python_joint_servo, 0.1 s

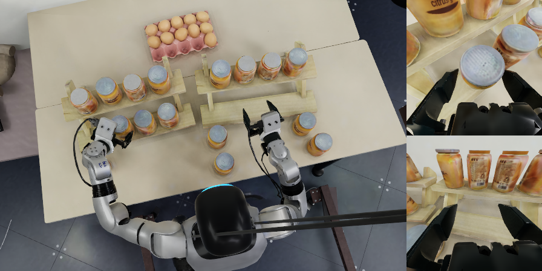R joints -18 -29 -16 -38 43 55 -8, 345 -177 150, 96 18 -20, 18 -98 -1, 74. L joints -44 57 -2 16 -23 45 -50, 366 252 104, 65 -44 -62, -56 -83 1, 77. Camera 12 48 1270, 24 -4 -97, -17 -99 0
right.servo_j([-0.318, -0.503, -0.283, -0.667, 0.745, 0.966, -0.148])
right.gripper.move(0.074)
left.servo_j([-0.760, 1.001, -0.036, 0.277, -0.395, 0.783, -0.881])
left.gripper.move(0.077)

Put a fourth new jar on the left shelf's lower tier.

left.servo_j([-0.764, 0.994, -0.039, 0.274, -0.393, 0.785, -0.878])
left.gripper.move(0.078)
